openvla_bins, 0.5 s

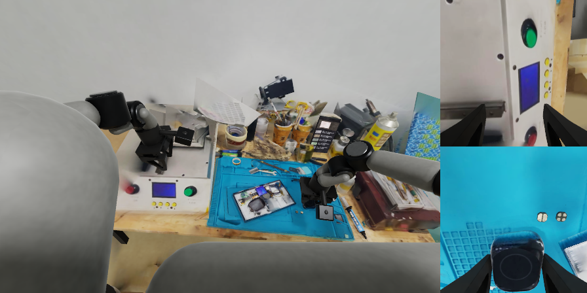R 310 189 684, 2 70 71, -99 -9 11, 42. L -159 42 579, 18 70 69, -10 71 -70, 50. Base. Camera 652, 0 -70 -71

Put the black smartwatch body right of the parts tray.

125 135 135 128 127 130 105 128 128 128 128 128 128 142 128 128 128
